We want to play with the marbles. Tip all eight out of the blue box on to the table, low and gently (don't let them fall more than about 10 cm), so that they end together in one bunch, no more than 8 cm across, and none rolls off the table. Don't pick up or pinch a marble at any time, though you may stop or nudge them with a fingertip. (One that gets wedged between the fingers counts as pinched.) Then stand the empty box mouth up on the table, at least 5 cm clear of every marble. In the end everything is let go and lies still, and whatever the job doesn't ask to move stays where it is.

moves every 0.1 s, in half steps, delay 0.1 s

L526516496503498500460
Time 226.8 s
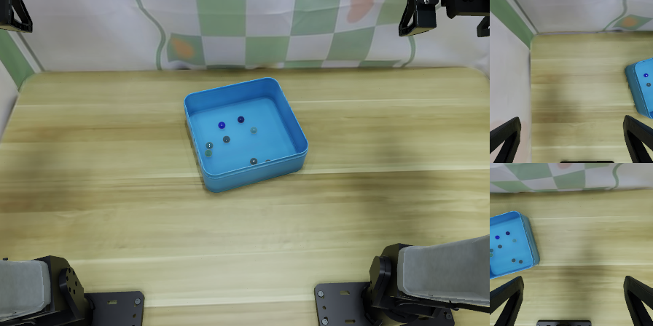C558 R564568342496590544600503504098 L427566338497589545600502504098

L550530491504494502460
L551524488507492502466
L551516485510488502483
L553520488513484502492
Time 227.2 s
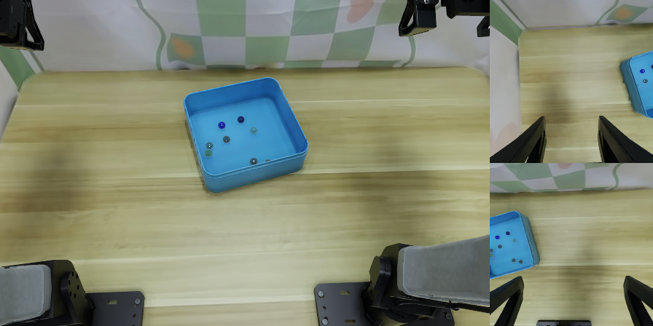C558 R564568342496590544600503504098 L435573337497590544600502502047

L562528489511484501500
L559532489510482499500
L556530492513480500500
L554530493513478500500
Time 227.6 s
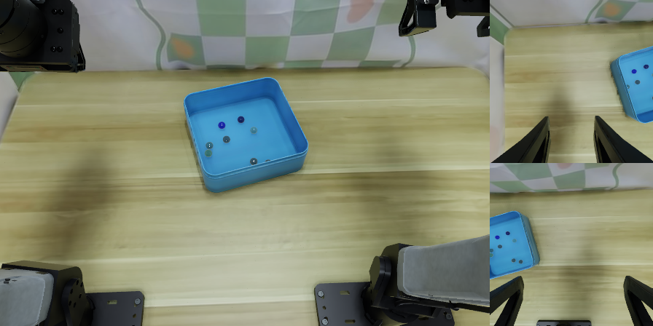C558 R564568342496590544600503504098 L447579335496588547600503503043

L551534495511478501500
L550538497511478501500
L550540500510478502500
L533526501508480501500
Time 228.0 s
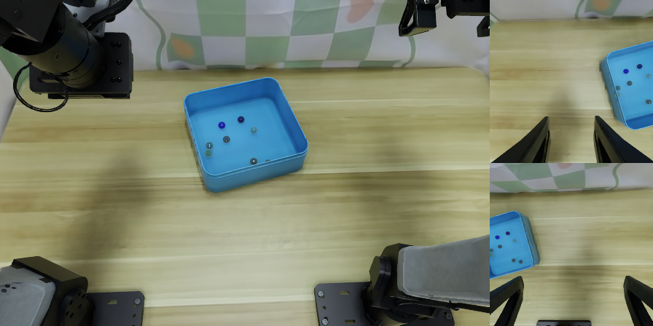C558 R564568342496590544600503504098 L458588334493587549600504506043

L535530504511478501500
L544536505514480501500
L552544503514482501500
L549548502514480501500
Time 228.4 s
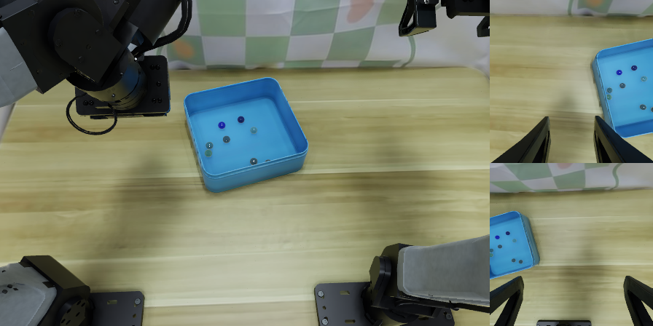C558 R564568342496590544600503504098 L467595333490585551599505511043

L548550504517478501500
L545550503517478501500
L539554506517476501500
L533552508520476502500
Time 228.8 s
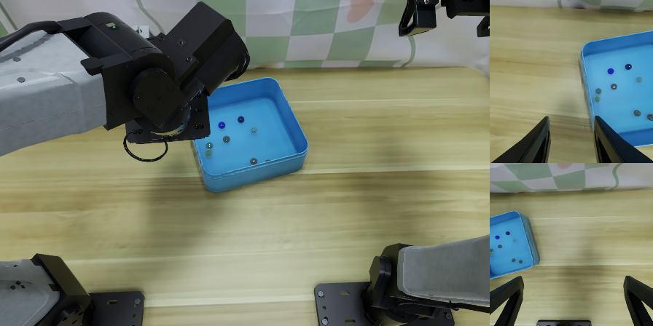C558 R564568342496590544600503504098 L477605333486582555598505517043

L526548509518478500500
L518534508517482501500
L509526511516486500500
L505522512514488501500
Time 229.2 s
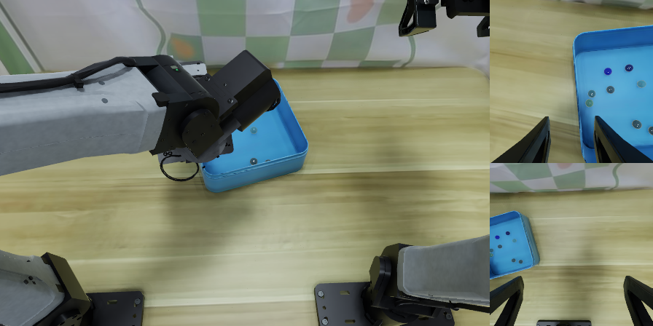C558 R564568342496590544600503504098 L482614334481579558597505525043

L499522508511490501500
L501518507510492502500
L501514507508494501500
L504512507508496501500
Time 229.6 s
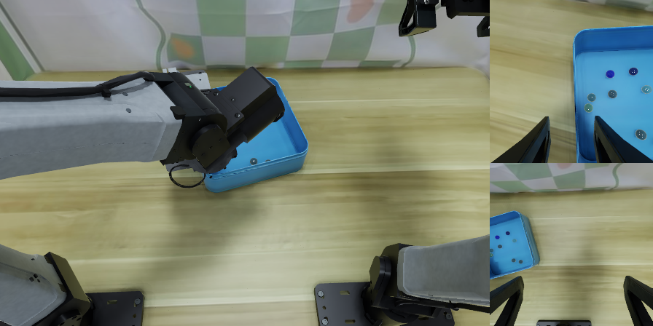C558 R564568342496590544600503504098 L482618335479577560596504529043

L501508504507496502500
L502496506506498500500
L507486508506498498500
L507484508506500498500
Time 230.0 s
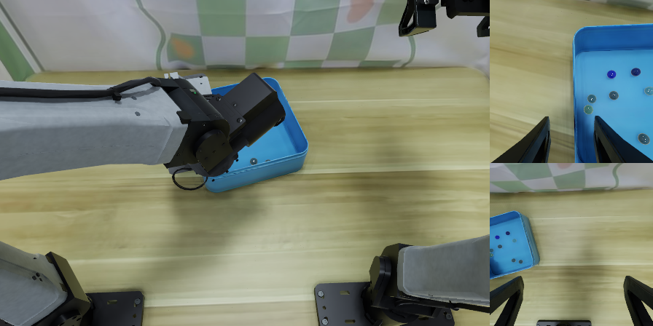C558 R564568342496590544600503504098 L482620335478577561595503530043

L507484508506500498500
L507484508506500498500
L507484508506500498500
L507484508506500498500
L507484508506500498500
L507486508506500498500
L507486508506500498500
L507486508506500498500
L507486508
L507486505
L507486505
L508486506
L508488506
L508488506
L507488505
L507488505
L505510509
L503532513504498499500
L495556507
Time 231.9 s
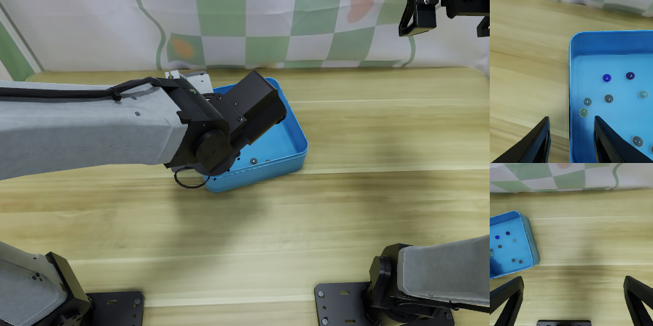C558 R564568342496590544600503504098 L484619337481575563595499530043

L483578499495500510500
L482566494494500508474
L482550494494500508474
L483532496495500507472
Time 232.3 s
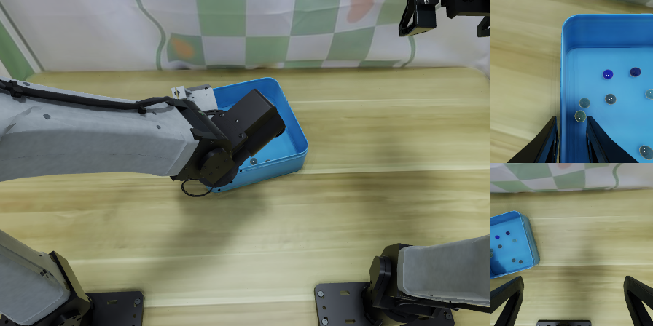C558 R564568342496590544600503504098 L485628338481575564595499530023

L486524496495500507483
L489518496494500505500
L489518496495500504500
L489518496495500504500
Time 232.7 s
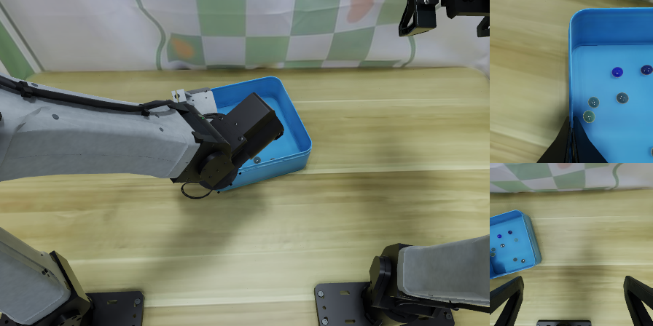C558 R564568342496590544600503504098 L484629338481575564595499530003

L488518495494500505500
L494506500503496492498
L503492503513492478498
L507482505520492467498
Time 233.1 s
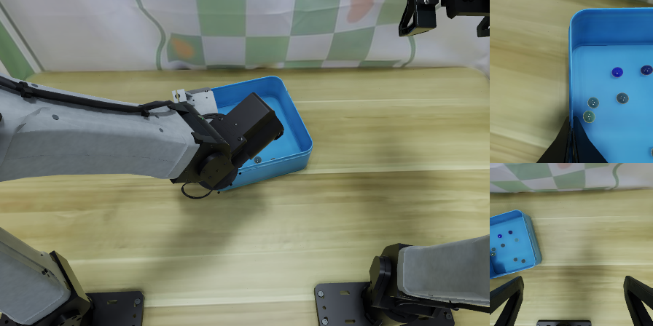C558 R564568342496590544600503504098 L485629338482574565596497529003

L510472505523492459498
L516454510529488457498
L519436516533482459498
L520448514522476473498
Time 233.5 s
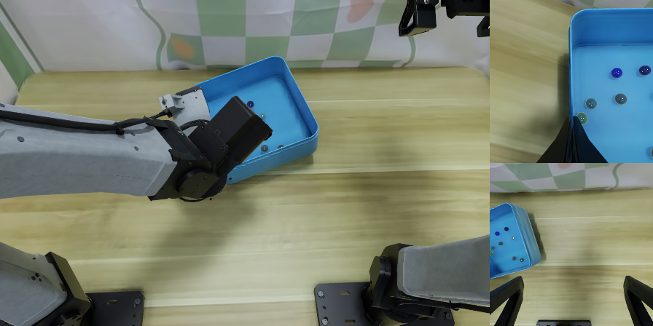C558 R564568342496590544600503504098 L487625340493568573592476530003

L521464509511472488498
L525474508502466496498
L534474513500464494498
L536472511491462492498
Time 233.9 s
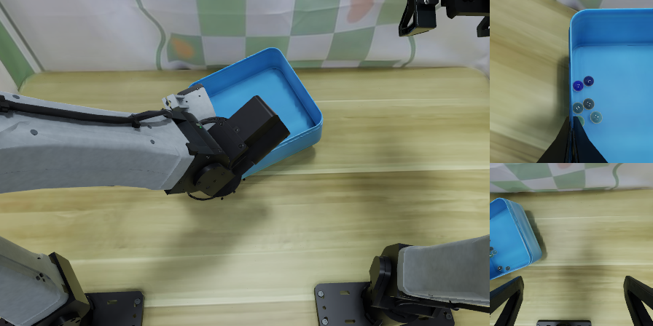C558 R564568342496590544600503504098 L489624338485569571589479540003

L536470508485462492498
L538466507480462489498
L539466506475464487498
L535460504471464485498
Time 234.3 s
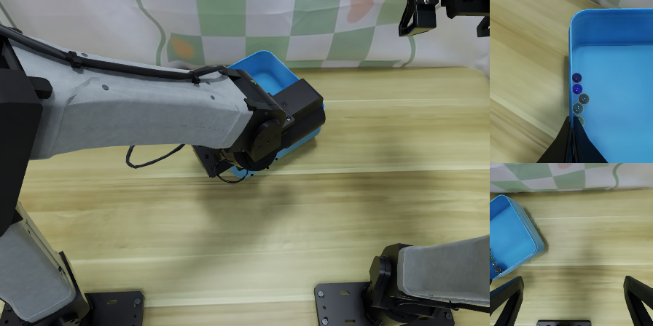C558 R564568342496590544600503504098 L492621337469577555582493556003

L534456503468466488498
L529460506472464477498
L531468508474464467498
L529468506479464457498
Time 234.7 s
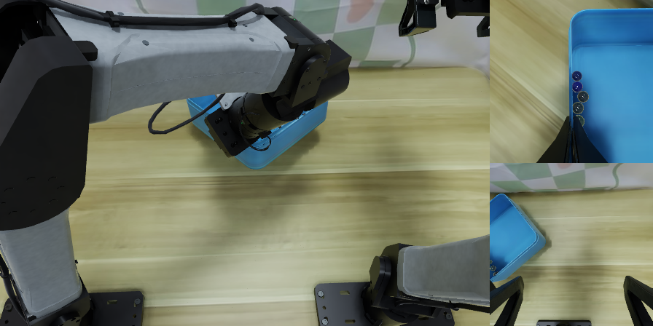C558 R564568342496590544600503504098 L495614336464587534573503569003

L528466505481466453498
L529466506484468451498
L529462506484470448498
L528456508487472445498
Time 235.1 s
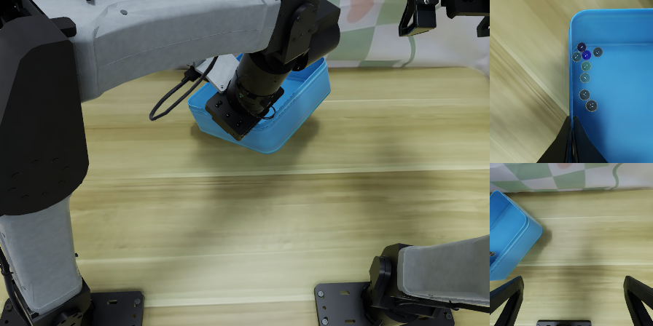C558 R564568342496590544600503504098 L498612337478596519561498579003

L526448509489474444498
L520448504489474444498
L513456500488476447498
L510458499484478448498
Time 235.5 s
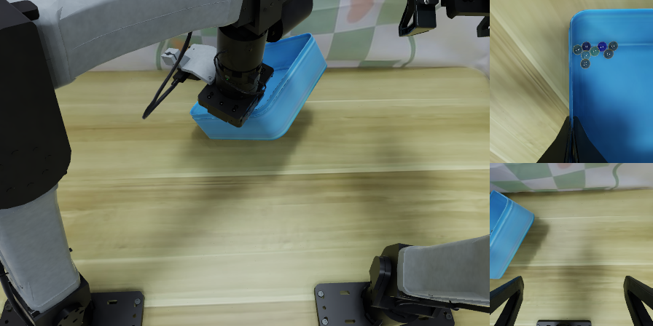C558 R564568342496590544600503504098 L500609338498600509549493587003

L506464495481480450498
L505468496480482449498
L506466498481484448498
L503464497484486445498
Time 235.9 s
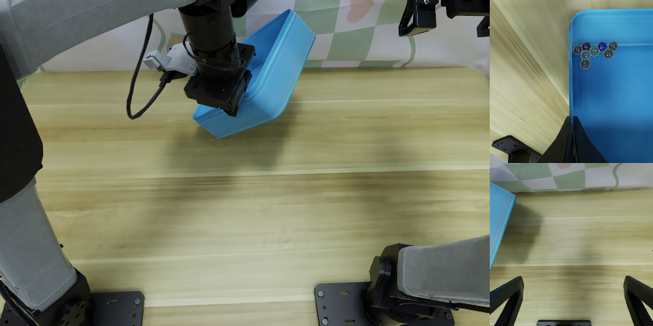C558 R564568342496590544600503504098 L499606340519598502536492593003

L505462496487490445498
L500464494489492444498
L500464494489494444498
L499466496490496443498
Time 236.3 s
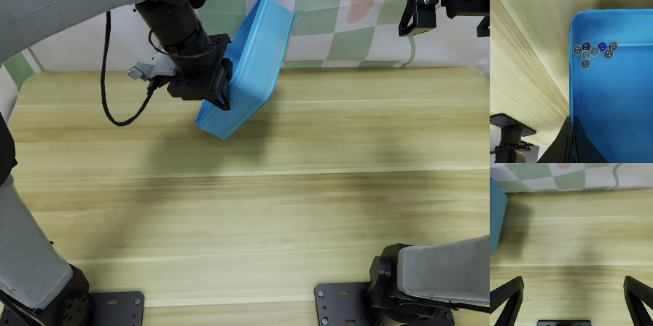C558 R564568342496590544600503504098 L496605342540592498524492597003

L499466496492498441498
L498466494493500440498
L496466493496500440498
L505464490501504452498
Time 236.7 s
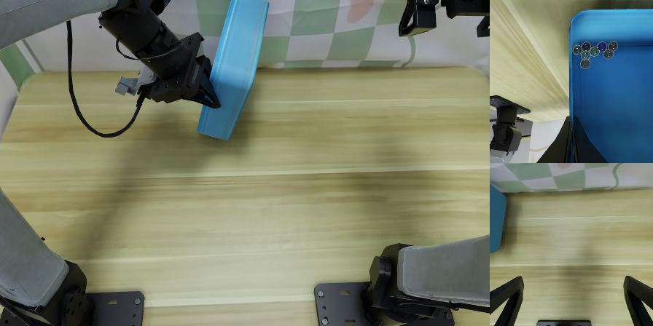C558 R564568342496590544600503504098 L492606343559581496516494599003

L511466485500506466498
L515470484499506477498
L511478485498504483498
L505486485495502488498
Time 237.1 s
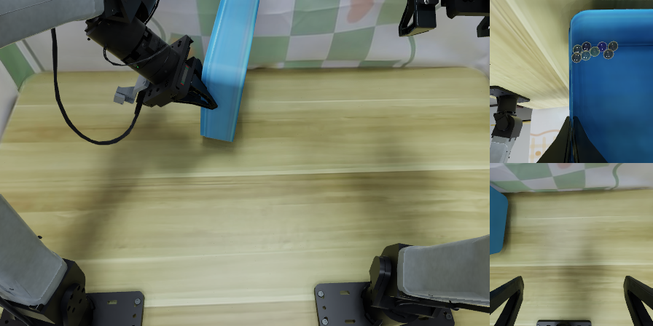C558 R564568342496590544600503504098 L492606343566575494515495599003

L504490483494500490498
L503494485492500491498
L504494486492500491498
L505490490495500491498
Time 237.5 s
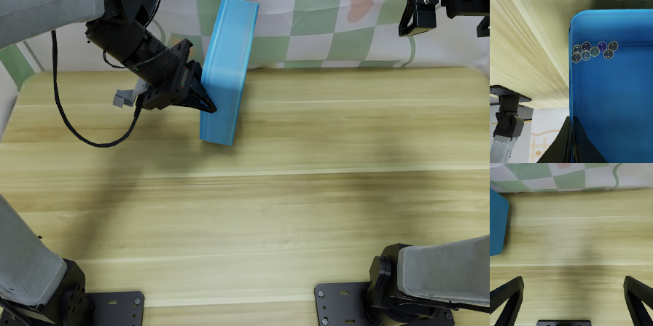C558 R564568342496590544600503504098 L491607341566575493515497599003

L506490492497500490498
L506490492497500490498
L505490490495500491498
L505490490495500491498
L506490492497500490498
L506488495497500490498
L506490492497500490498
L506488492497500490498
L506490492495500491498
L506488492495500491498
L505488493497500490498
L506488495497500490498
L506488495497500490498
L506488495497500490498
L490496488502500475498
L472502482506502461498
L471502475511504448498
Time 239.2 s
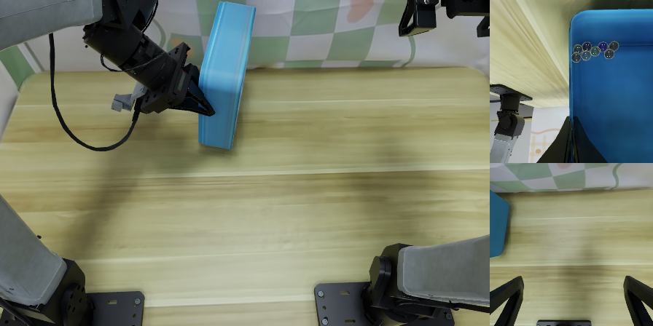C558 R564568342496590544600503504098 L489609340569572492513499599003

L485490473521506442498
L499488477519508455498
L507488481510508468498
L508488488505506478498
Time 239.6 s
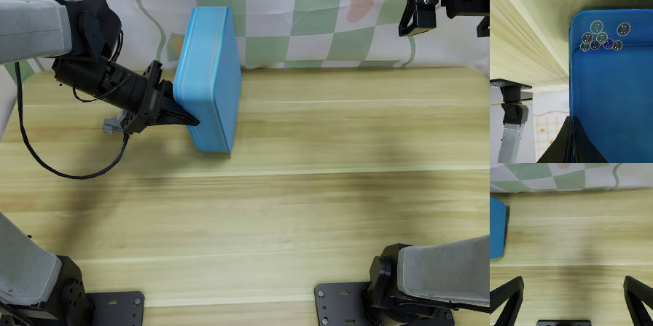C558 R564568342496590544600503504098 L485610338582557496511491599003

L508490493503504482498
L505492496501502483498
L505494496500502482498
L502492496503500482498
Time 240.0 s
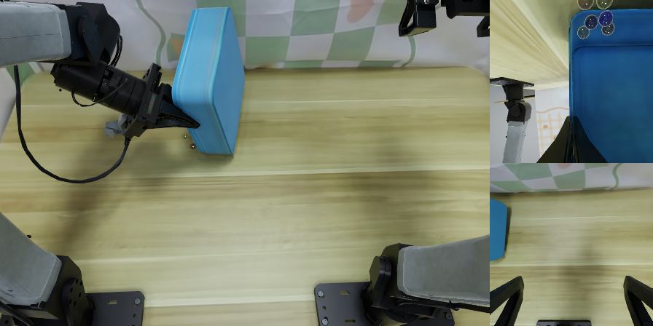C558 R564568342496590544600503504098 L485610337583555495512490599003

L500490497503500482498
L496486495508500482498
L493484495511500482498
L492484494513500481498
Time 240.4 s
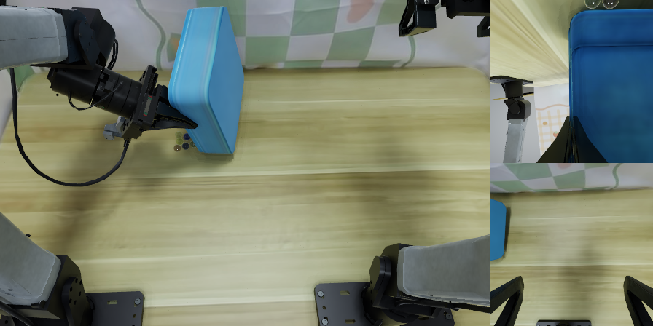C558 R564568342496590544600503504098 L484610336586552496511488599003

L490484495514500483498
L490484495514500483498
L489484496514500485498
L484480506510500484498
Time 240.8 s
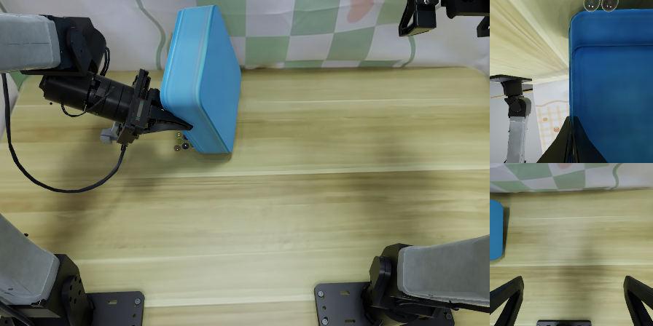C558 R564568342496590544600503504098 L482611336588548499510485598003

L479478515506500482498
L475476524503500479498
L475476535505500478498
L470476536507498478498
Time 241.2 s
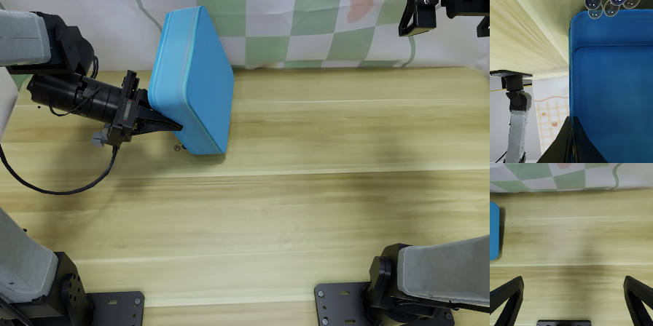C558 R564568342496590544600503504098 L478610336590544497508490599003

L469476537509498479498
L490474535507502478498
L512472535506504479498
L526468533505504478498
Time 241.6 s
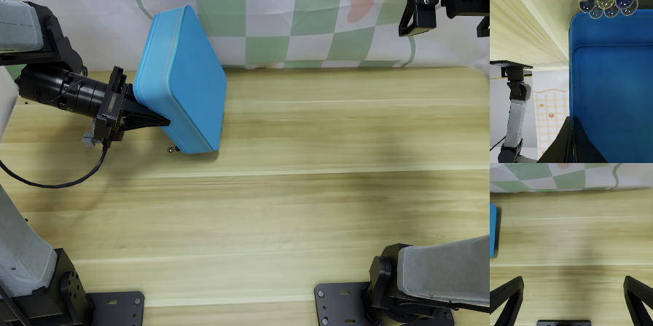C558 R564568342496590544600503504098 L473610338592539494508497600003

L529466533499502477498
L543472513502504496498
L551480498508504512498
L562466489508504528498
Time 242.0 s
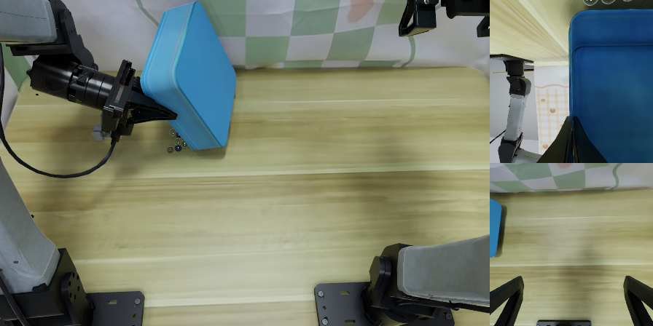C558 R564568342496590544600503504098 L477609341592537490512497599003

L566454478502504536498
L562456481498506541498
L555464484498508544498
L547472494504514544498
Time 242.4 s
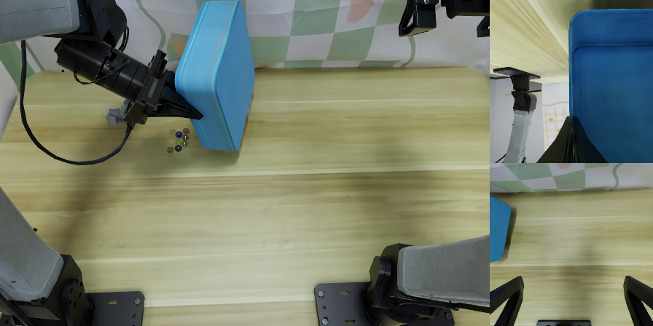C558 R564568342496590544600503504098 L488606337581556485521496598003

L541472496508518543498
L539476493514522541498
L536484493517524538498
L535494488518528537498
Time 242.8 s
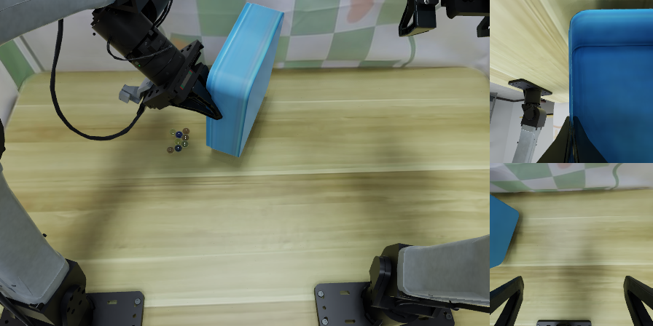C558 R564568342496590544600503504098 L495603334563575478534499594003

L534498487518530537498
L531500487521532534498
L528500487525534532498
L524502488526534530498
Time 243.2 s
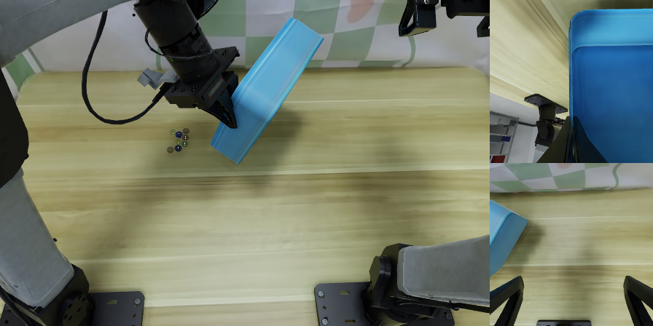C558 R564568342496590544600503504098 L500603330542587475550500586003

L522502486528538529498
L518504487529538528498
L515504487531540526498
L510506487533540527498
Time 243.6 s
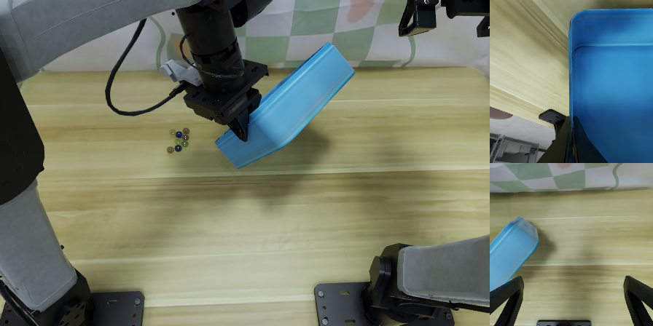C558 R564568342496590544600503504098 L504604325523595480566500575003

L505508485535540525498
L503508485536538524498
L497510484536538524498
L494508487539536521498
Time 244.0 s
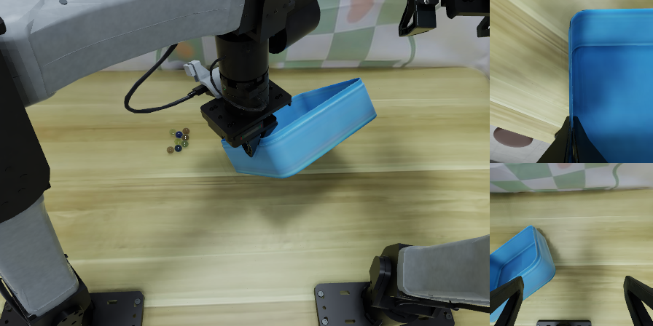C558 R564568342496590544600503504098 L506607320506599489581501559003

L492504491541536520498
L489504493544536518498
L489508496544536518498
L489510499547534518498
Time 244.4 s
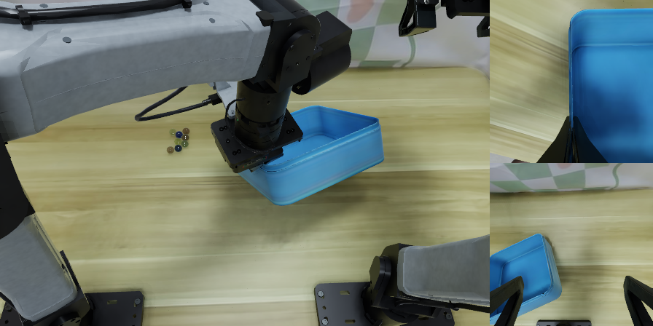C558 R564568342496590544600503504098 L506611317496600507591500542003

L489510502548532516498
L487500506537522513498
L485496510533516511498
L489494515532512507498
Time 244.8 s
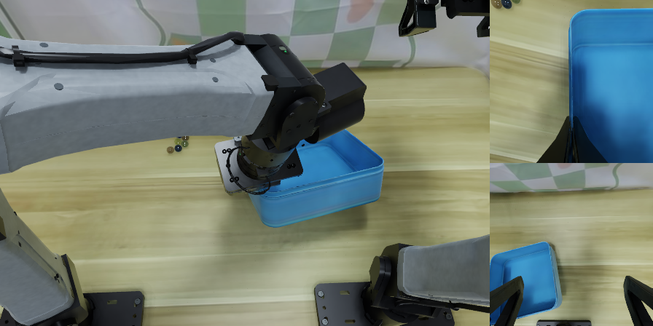C558 R564568342496590544600503504098 L505616315491596525596502527003

L491496511532512507498
L498490513524510503498
L504486517518506500498
L511482519514502498498
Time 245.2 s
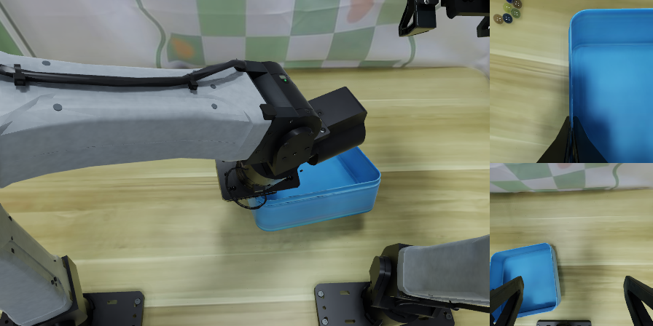C558 R564568342496590544600503504098 L505617315490593534598502522003

L509484516513502500498
L509484513511502498498
L509484513510502499498
L509484511509502498498
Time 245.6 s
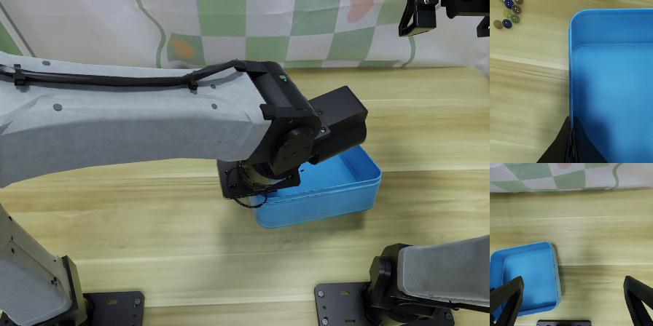C558 R564568342496590544600503504098 L505617316490593536598502521003

L510484512509502498498
L509484511509500498498
L509484511510500497498
L510484512510500497498
L509484511509500498498
L509484511509502498498
L510484512509502498498
L509484511509500498498
L509484511510500497498
L510484512510500497498
L506488513523506499498
L503490513537510500498
L495512510545512506498
L485524510549510511498
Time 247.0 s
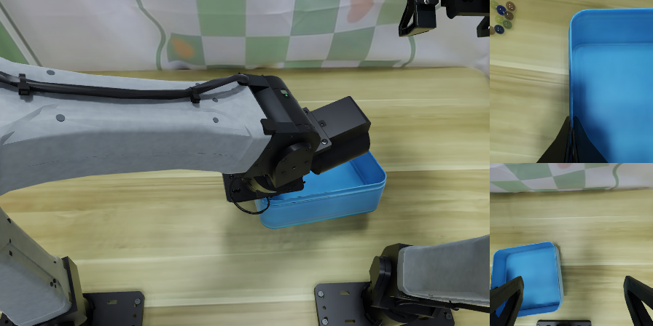C558 R564568342496590544600503504098 L507619317493590544598499517003

L485530516549504511498
L483530517547500512498
L482528516536498511498
L478532511526496515498
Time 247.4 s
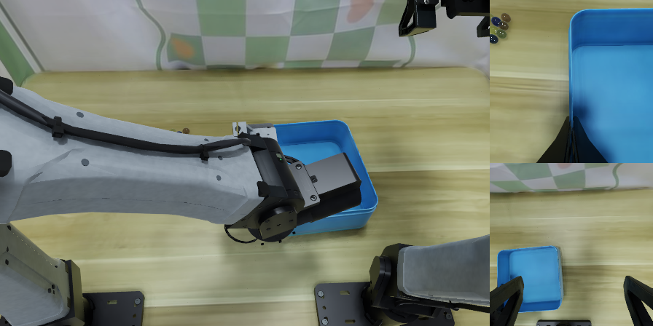C558 R564568342496590544600503504098 L507626317493579560599500511003

L474524507516496515498
L473524499507498515498
L476520497503500513540
L478518495500500513540
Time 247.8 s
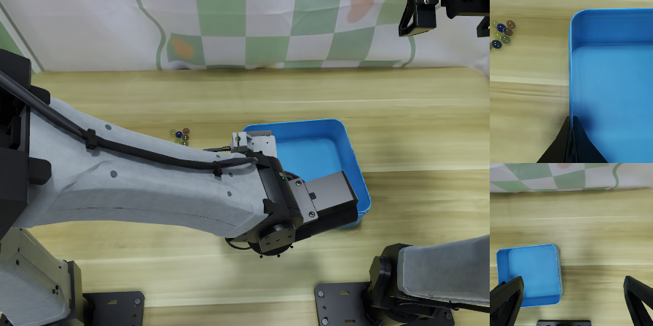C558 R564568342496590544600503504098 L505628318491575566599501513011

L492494497502500506540
L504472499504500499540
L508438491506502498534
L515402484506502495514
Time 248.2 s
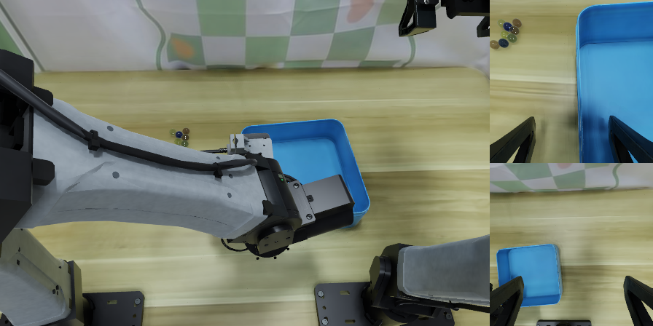C558 R564568342496590544600503504098 L503628317487575565599506512076

L524370479508500488500
L526360478510498484500
L526408488508496482500
L526454499507496484500
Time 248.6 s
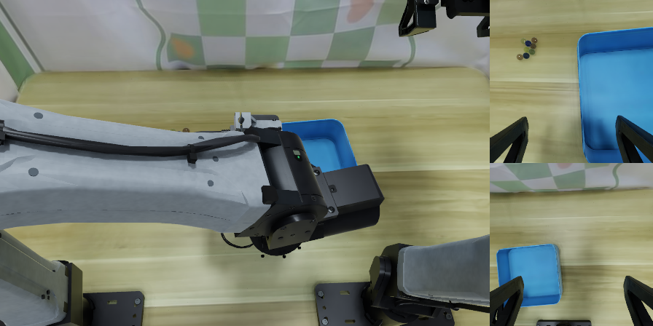C558 R564568342496590544600503504098 L504611312487575565599507511084

L518488506505496490500
L515492505505498493500
L512492505503498495500
L511492504503498495500
L511492504503498495500
L511492504503498495500
L511492504503498495500
L511492504503498495500
L511492504
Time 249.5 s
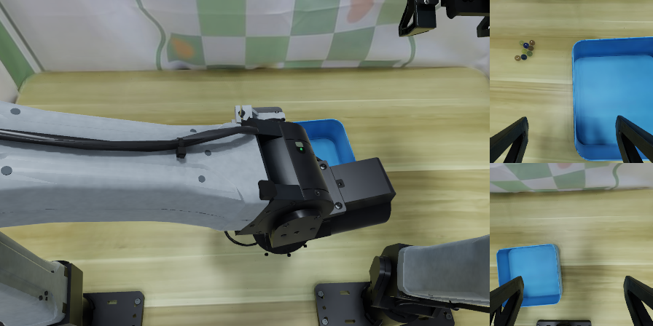C558 R564568342496590544600503504098 L506609312490575565599503512084

L508496503
L504498502
hold
hold
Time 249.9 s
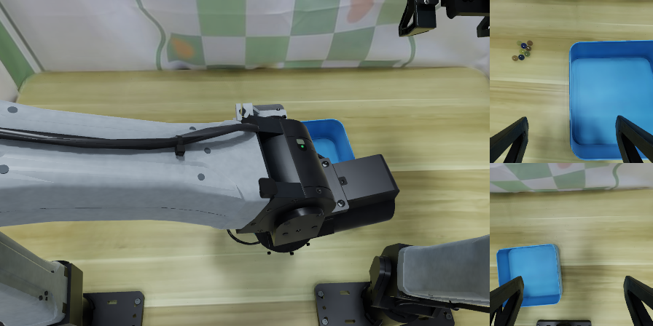C558 R564568342496590544600503504098 L507608312491575565599501513084

hold
hold
hold
hold
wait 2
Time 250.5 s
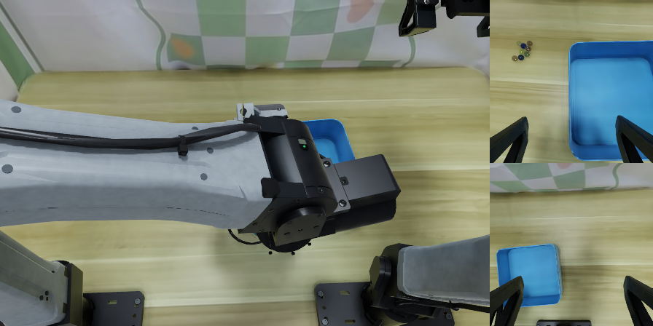C558 R564568342496590544600503504098 L507608313491575566599501513084

hold
hold
hold
hold
